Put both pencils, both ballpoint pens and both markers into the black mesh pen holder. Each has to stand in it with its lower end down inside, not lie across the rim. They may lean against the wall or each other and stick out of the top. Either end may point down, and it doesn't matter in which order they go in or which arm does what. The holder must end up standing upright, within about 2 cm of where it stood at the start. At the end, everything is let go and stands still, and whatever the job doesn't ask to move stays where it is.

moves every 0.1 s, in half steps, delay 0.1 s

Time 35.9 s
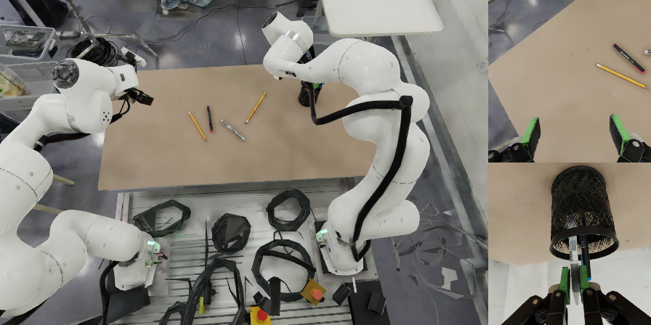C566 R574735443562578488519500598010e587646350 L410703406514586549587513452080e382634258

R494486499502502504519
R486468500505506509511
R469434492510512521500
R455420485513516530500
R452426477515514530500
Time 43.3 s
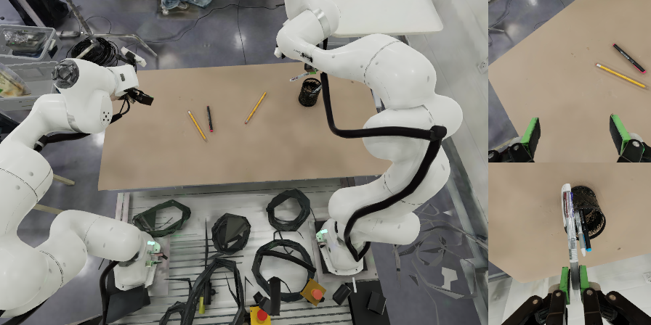C566 R574712443541591495518497598010e592636335 L410703406514586549587513452080e382634258

R598492527489502473490e501522542
R555494516494502485490e500512522
R519492506499500494490e499504506
R500494500
hold
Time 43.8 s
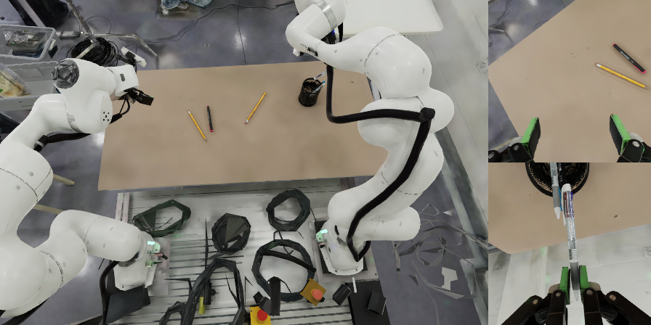C566 R587711447552585490519500598010e593640343 L410703406514586549587513452080e382634258

hold
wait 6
R485516508498500486490
R470532517495500473490
R458552519493500469490
R468550517495502473490
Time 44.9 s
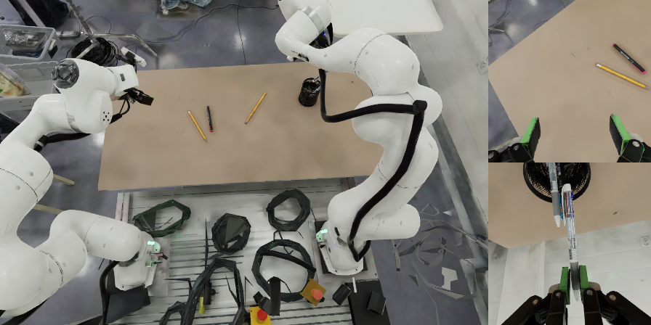C566 R582718449565575488518500598010e589645350 L410703406514586549587513452080e382634258

R483544512496502479490
R477548509496500481490
R479554508498500486490
R483556508499500490490
R491540505
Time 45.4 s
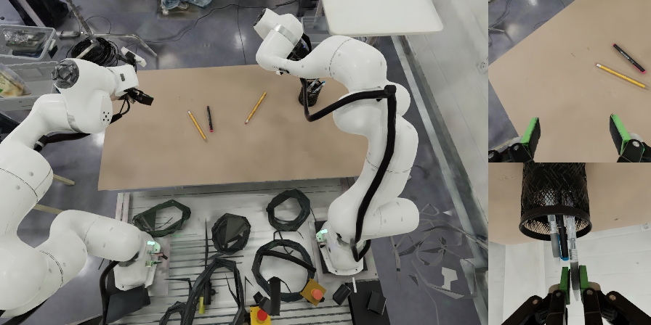C566 R577730450575565486518500598010e583655360 L410703406514586549587513452080e382634258

R496526504
R498510504500500500520
R498506502500500500520
R492488503504504504519
R486470502507506507511
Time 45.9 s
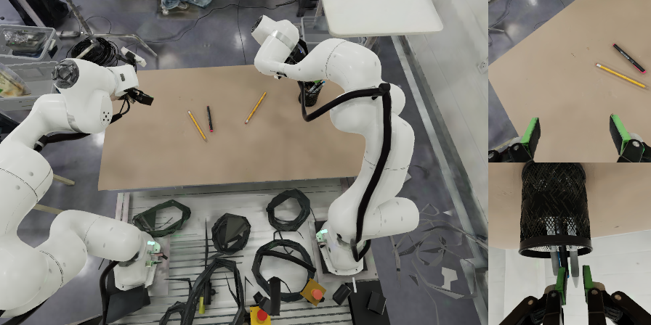C566 R576734451575565486519499598026e582657361 L410703406514586549587513452080e382634258

R466438496514514516500
R451424489520520522500
R447428484519520524500
R454446483518518520500
R473484489509510511500
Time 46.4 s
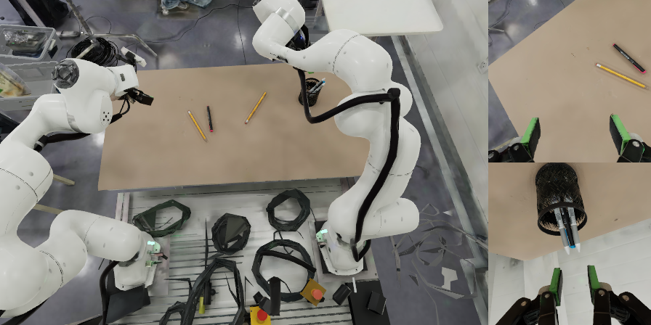C566 R565717449561579488535487593029e583652356 L410703406514586549587513452080e382634258

R490500497
R502508500
R500504502
hold
hold
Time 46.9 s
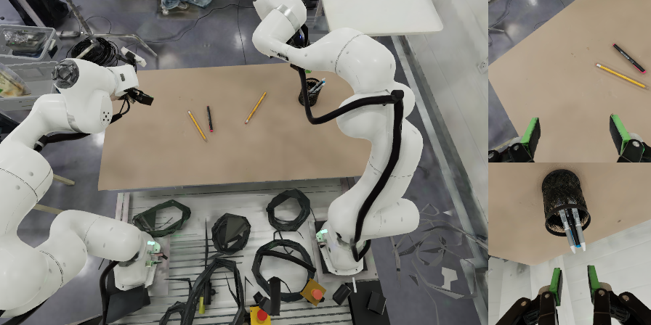C566 R564717448559580488537487592029e582650355 L410703406514586549587513452080e382634258

R492504501e496502502
R472516499506500501500e488502499
R444530496512502501500e477500493
R421546489516504504500e465498488
R401554483519506506500e458496483
R388560477523508511500e454496477
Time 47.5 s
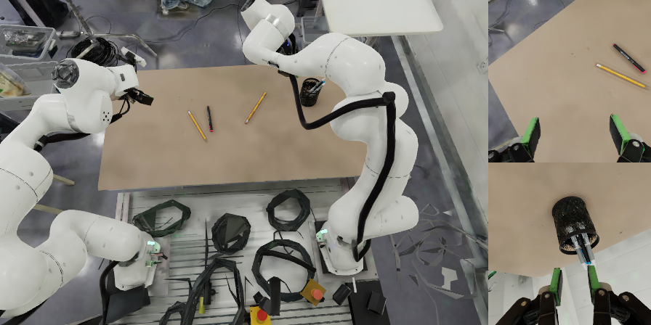C566 R551724447557582494538480590029e578650353 L410703406514586549587513452080e382634258

R377566468527512513500e451494470
R372568460528516517500e448492464
R369568451528518519500e448490458
R369564443530522523500e449490452
R372556437529526527500e454488447
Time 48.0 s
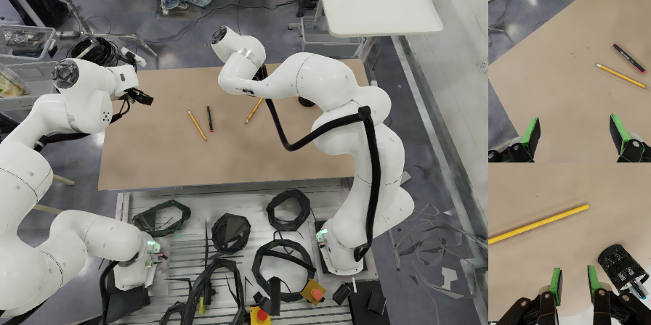C566 R512743436543590510557464574029e564649344 L410703406514586549587513452080e382634258

R379548434527528531500e460486443
R388538435525530533500e466486442
R396530438522532535500e470486442
R406520439520534536500e476486443
R416510442518534536500e484486446
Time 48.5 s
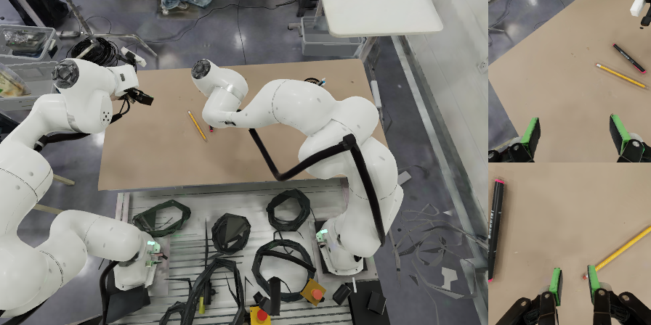C566 R484752420521595521582471549029e555646332 L410703406514586549587513452080e382634258

R429504450514530534500e489486451
R440498457511528531500e493488455
R452494464507526529500e494490461
R463492470505520525500e500492468
R476494479504514517500e500494478
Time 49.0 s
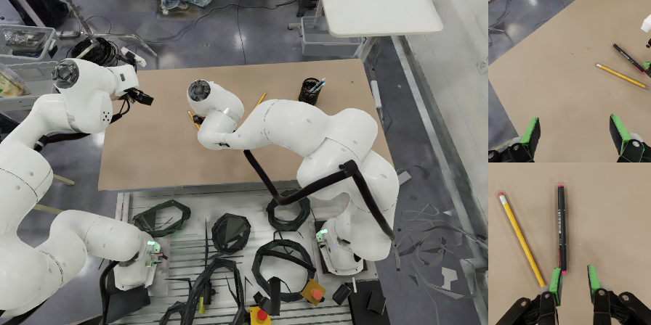C566 R465751407498596529598496521029e552644320 L410703406514586549587513452080e382634258

R489496489503508510500e501496488
R496498498e500498496
hold
hold
hold
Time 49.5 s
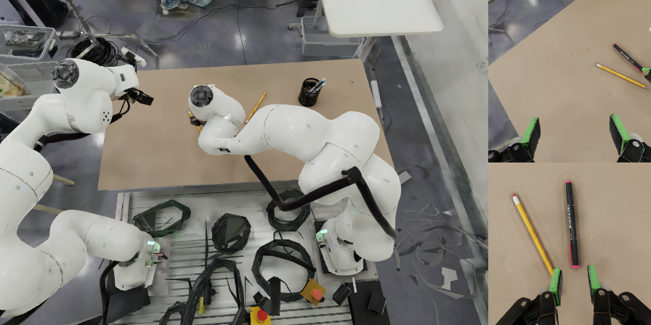C566 R464751406494595531598500518029e552643317 L410703406514586549587513452080e382634258

hold
R498518514514500502500
R495538528530500505500
R495556526538500506500
R498552518536498506500
R501528510522500502500
R502520504508500501500
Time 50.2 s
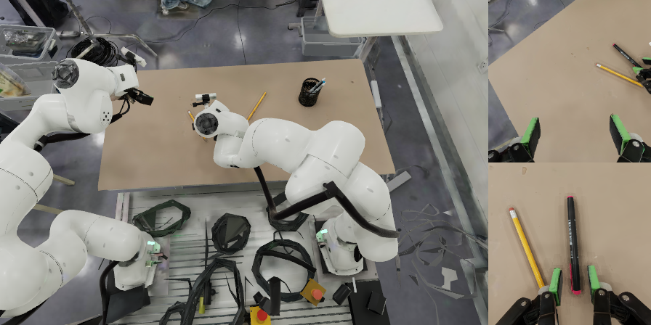C566 R463761411490585552598500519029e545647314 L410703406514586549587513452080e382634258

R500508502500500500470
R500504504500500502470
R498506500500500500473
R498504500500500500482
R498484500496496498490
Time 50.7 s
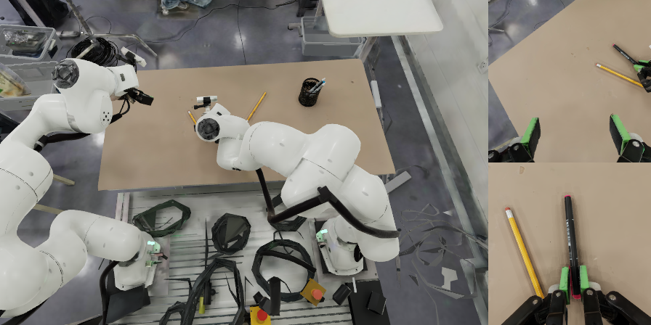C566 R463763411490584554598500519010e544648313 L410703406514586549587513452080e382634258

R500468500494492495490
R506430501487482489490
R510410499482474482490
R518392502478472479490
R524390505480472480490
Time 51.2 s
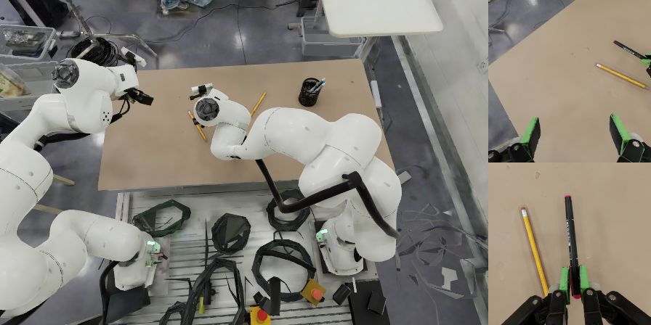C566 R465744412492590542593492537010e555641316 L410703406514586549587513452080e382634258

R532396506480472482490
R537396508480472482490
R549400511478472481490
R553404512480472480490
R563408515480470480490
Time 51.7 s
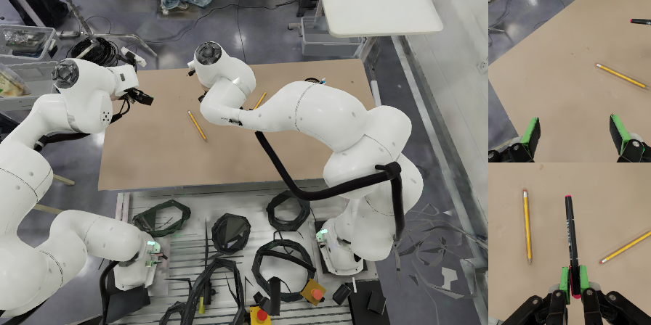C566 R477716414499597524577485562010e566636319 L410703406514586549587513452080e382634258

R566410517480472482490
R574416520480472482490
R578420523480472482490
R566440519482474482490
R554452518484476484490
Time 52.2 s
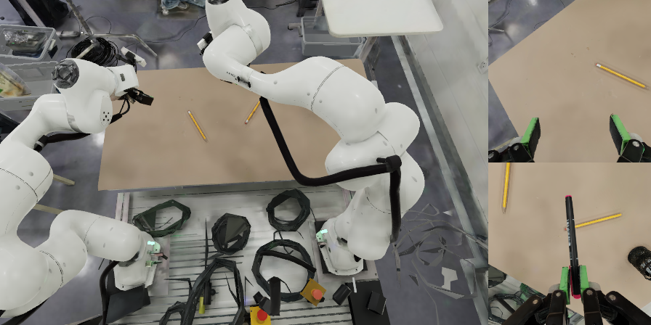C566 R495697419510599509557487581010e568636322 L410703406514586549587513452080e382634258

R527478509491488491490
R506492503
hold
hold
hold
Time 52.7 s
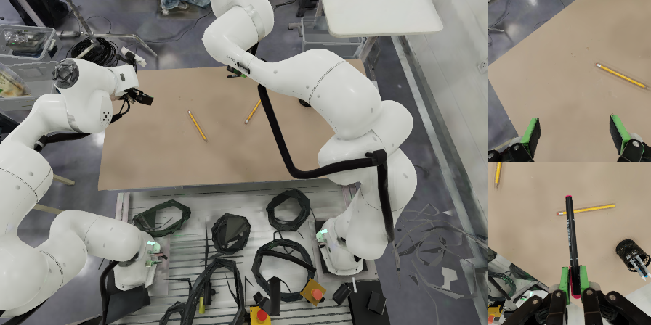C566 R500692420515599505550489586010e566638325 L410703406514586549587513452080e382634258

hold
R523506515500500496490e504500502
R581522545497500492490e515498512
R658540578491502487490e532496524
R723554589485502486490e547496531
R753556575481500486490e555494530
R754556546477500487490e554494524
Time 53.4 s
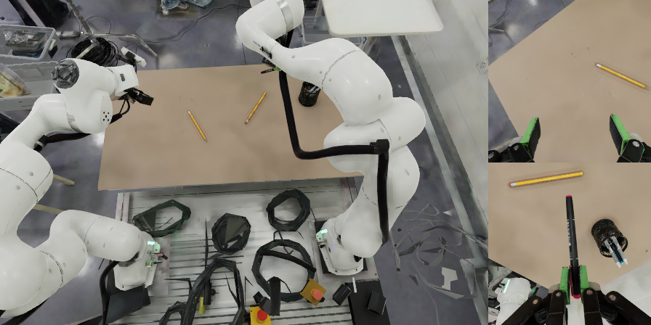C566 R545703437526596494551491586010e574638330 L410703406514586549587513452080e382634258

R731550522479500490490e548496519
R681538500483500494490e541496513
R606522492490500497490e526496503
R535506494e510498499
hold
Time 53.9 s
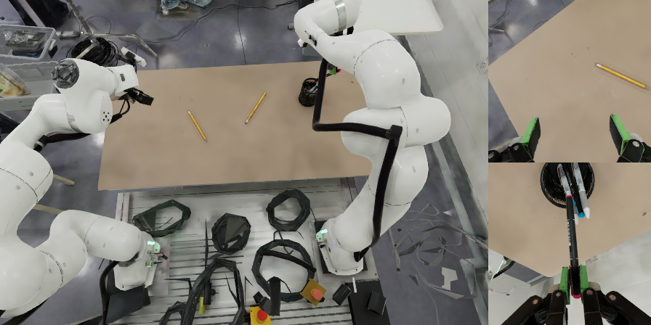C566 R585712440530594482552500586010e583637334 L410703406514586549587513452080e382634258

R494498499
hold
hold
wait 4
R489510509495488491490
R480520520492478481490
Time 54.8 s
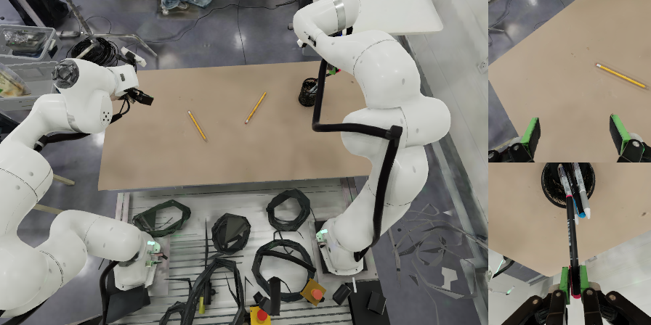C566 R584711440533593482548500588010e581638335 L410703406514586549587513452080e382634258

R471534527493476475490
R473538523492476477490
R482536518492478481490
R480540518494480483490
R478546518496482485490
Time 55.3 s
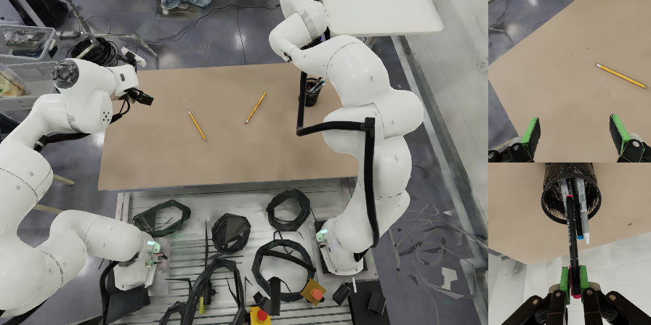C566 R577722445554583485528500596010e573643341 L410703406514586549587513452080e382634258

R478548516496482485490
R483548510497488490490
R485550508499494494490
R491538505
R496526504
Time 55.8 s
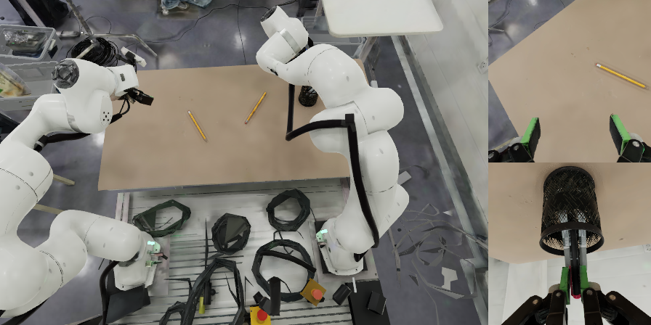C566 R573734447562578488519500598010e567648345 L410703406514586549587513452080e382634258

R496512502500500500520
R498508500500500500520
R490488501504504504519
R484470502507506509511
R466438496512512519500
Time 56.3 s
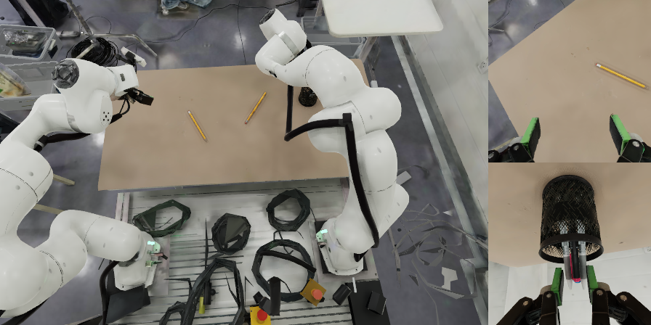C566 R571733448561579489520499598028e567648345 L410703406514586549587513452080e382634258

R455422489517518526500
R447428484517518528500
R452448481515516524500
R473484489509510513500
R492500497
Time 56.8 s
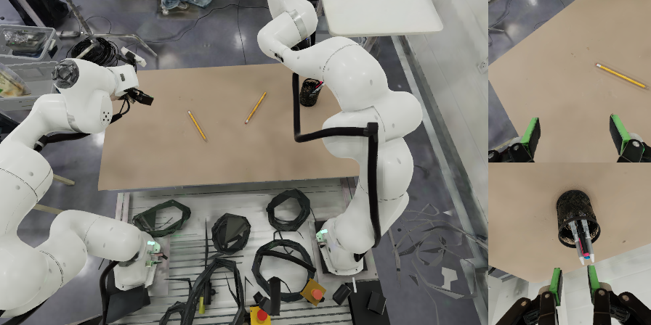C566 R560716445541591494535491593029e573641338 L410703406514586549587513452080e382634258

R500508502
R498504504
hold
hold
hold
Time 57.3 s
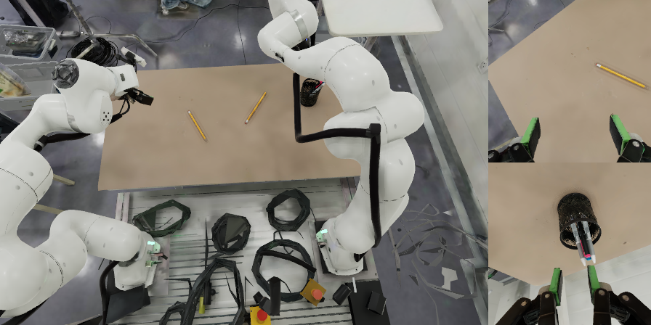C566 R560717445541591494535491593029e572641337 L410703406514586549587513452080e382634258

hold
R490506499e496502500
R460522500504500504500e486502496
R418544497509500509500e475506493
R383566489515502514500e465506486
R358578478518506518500e458506479
R339584468520510522500e451508472
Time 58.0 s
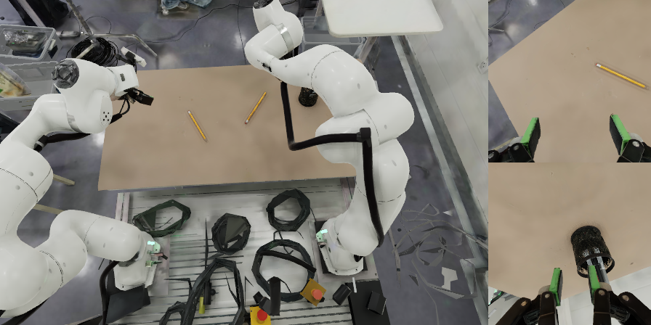C566 R536729443531595502538486591029e565642334 L410703406514586549587513452080e382634258

R326586454521514527500e445510466
R321584442523516529500e443512455
R329576431523520531500e444510445
R341564424523524533500e447510438
R356550422522526535500e451510430
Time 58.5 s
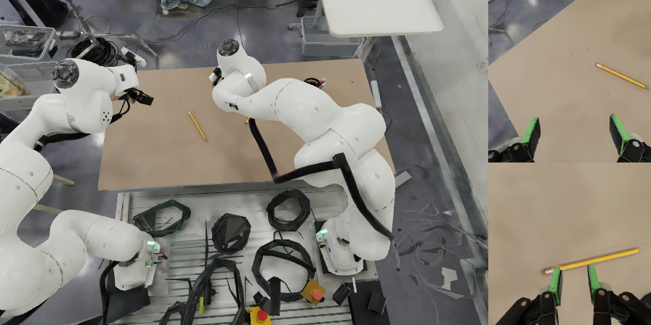C566 R493748429509598516555481581029e553645324 L410703406514586549587513452080e382634258

R374536420524528537500e458510423
R394522424522528537500e466508422
R413508430520526536500e474508425
R432496440518524534500e482508430
R449488450517520530500e487508436
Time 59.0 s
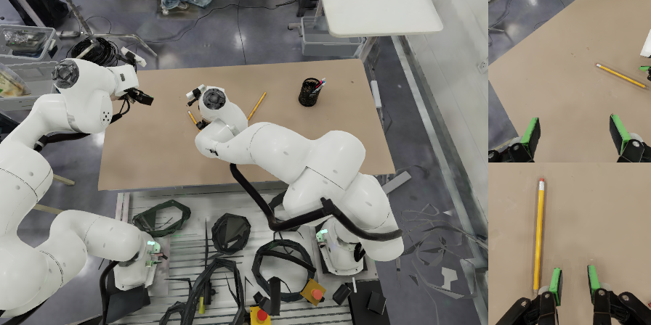C566 R461754407481590538580492559029e543648305 L410703406514586549587513452080e382634258

R464486458513516524500e494506447
R477486471510512519500e496504461
R492492485505508511500e500502478
R500498496e499500492
hold
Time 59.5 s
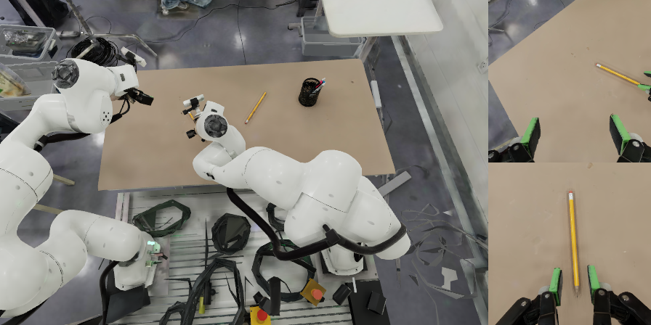C566 R455751401472584547586500551029e542649295 L410703406514586549587513452080e382634258

hold
R502504498
R502504498
hold
hold
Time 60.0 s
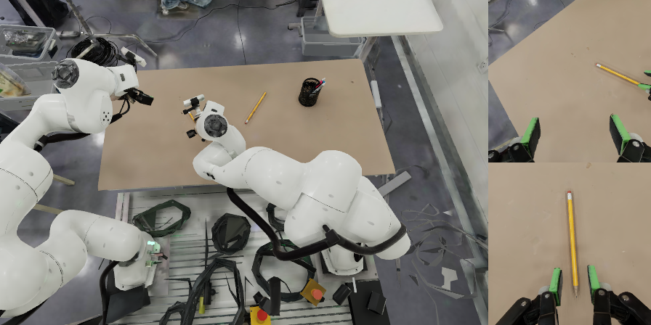C566 R455751401473584547586500551029e541649295 L410703406514586549587513452080e382634258

hold
R495520509500500500492
R490540517500500500492
R490552521500500500495
R488550515
R492530503
R496518502
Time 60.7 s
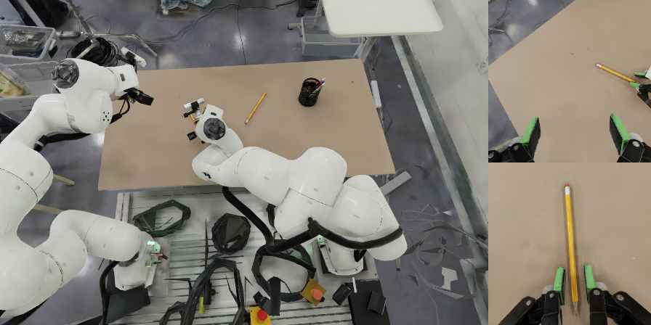C566 R453762404473584547586499550022e537654299 L410703406514586549587513452080e382634258

R498506500
R500506500
R500504502500498502478
R500504502500498502478
R500502500500500500480
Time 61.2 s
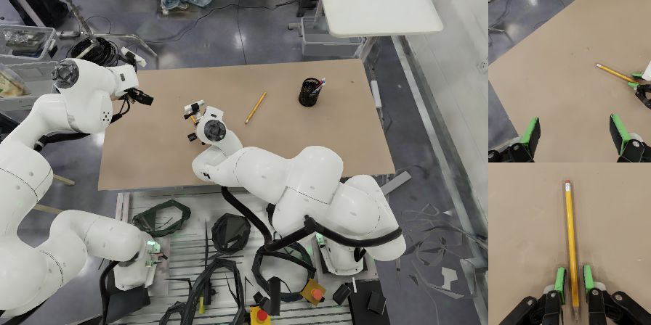C566 R453763404472584547586500551010e536654300 L410703406514586549587513452080e382634258

R500498498500500500490
R500482498498496496494
R502464500495494493494
R508428501488484485494
R514406502483476476494
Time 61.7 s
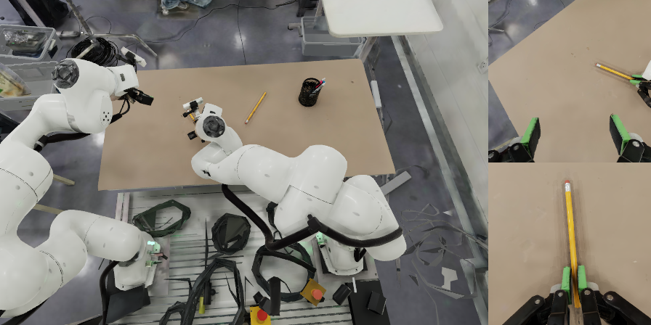C566 R453759404474586544584497555006e538652301 L410703406514586549587513452080e382634258

R530390505481476474494
R537390508481476474494
R549400508483476474494
R557402514483476474494
R568408520483476474494
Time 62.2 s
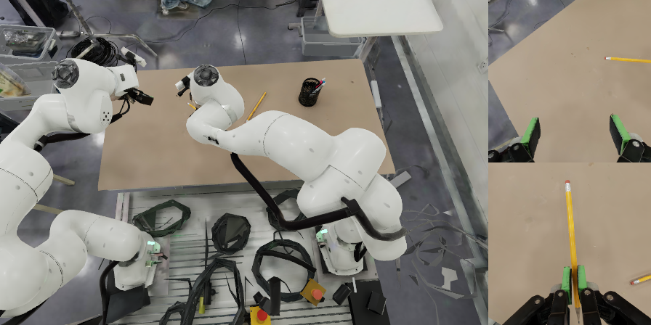C566 R463732406487596524568490573006e552642307 L410703406514586549587513452080e382634258

R574412520481476474494
R566434517483478476494
R555450514484480478494
R525480507491488487494
R506494503
